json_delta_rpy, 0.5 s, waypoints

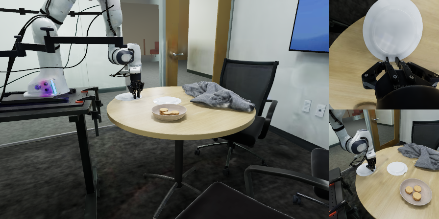R 464 130 18, 1 0 -100, 79 61 1, 30. Camera 326 -1248 415, 22 91 -34, 97 -24 0

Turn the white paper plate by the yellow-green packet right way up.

{"arm": {"position": {"x": -14.9, "y": 32.1, "z": 1.4}, "rotation": {"roll": -0.4, "pitch": 0.5, "yaw": 3.5}}}
